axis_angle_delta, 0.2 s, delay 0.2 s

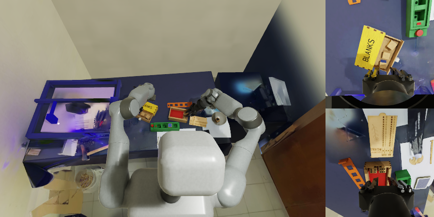R 598 -151 79, 6 50 -86, -98 18 4, 34. L 632 208 90, 8 26 -96, -100 8 -6, 38. Camera -87 24 1347, 50 0 -86, -1 -100 -1

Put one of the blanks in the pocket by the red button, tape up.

right position: 0.0 0.0 0.0; gripper: 3.3
left position: 0.7 0.4 -2.4; rotation: 0.48 0.26 -0.84 10.8; gripper: 3.9
